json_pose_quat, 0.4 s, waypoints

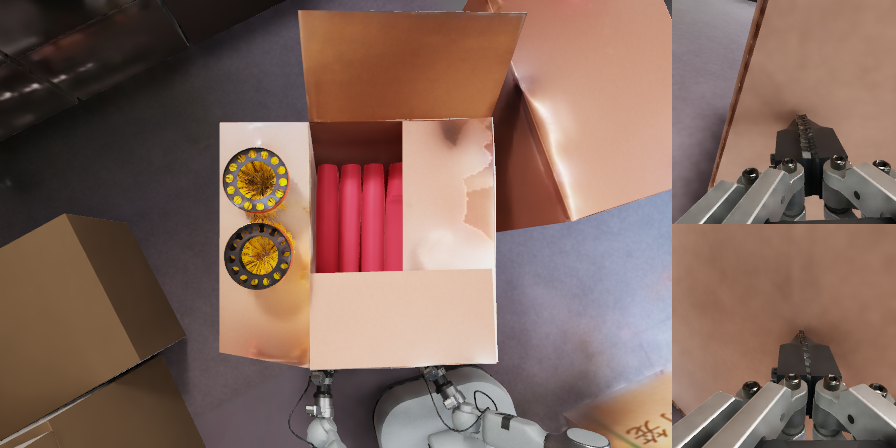R 343 60 396, 89 25 -37, 37 -88 30, 0. L 416 381 394, 89 -27 -37, -11 -91 40, 0. Camera 723 268 1794, 8 -2 -100, -24 -97 0
{"right": {"position": [0.343, 0.060, 0.396], "rotation": [0.017, 0.790, 0.248, 0.560], "gripper": 0.000}, "left": {"position": [0.416, 0.381, 0.394], "rotation": [0.201, 0.825, 0.061, 0.524], "gripper": 0.000}}

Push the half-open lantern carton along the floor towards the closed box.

{"right": {"position": [0.341, 0.059, 0.394], "rotation": [0.016, 0.790, 0.251, 0.560]}, "left": {"position": [0.418, 0.381, 0.396], "rotation": [0.201, 0.825, 0.062, 0.524]}}
